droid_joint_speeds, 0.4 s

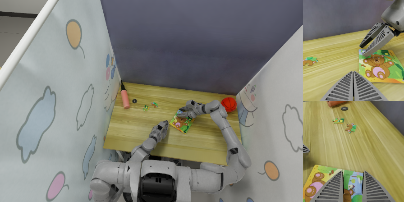R joints -49 -53 -25 -102 11 -39 64, 526 -165 33, 22 57 -79, 94 -35 0, 47. L joints 94 10 35 -140 0 57 12, 428 -64 50, 75 -37 -54, -45 -90 0, 0. Camera -85 33 1292, 48 2 -88, 8 -100 2

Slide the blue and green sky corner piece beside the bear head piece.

[-0.04, 0.00, 0.00, -0.02, 0.01, -0.02, -0.05, 0.61, 0.00, 0.00, 0.00, 0.00, 0.00, 0.00, 0.00, 1.00]
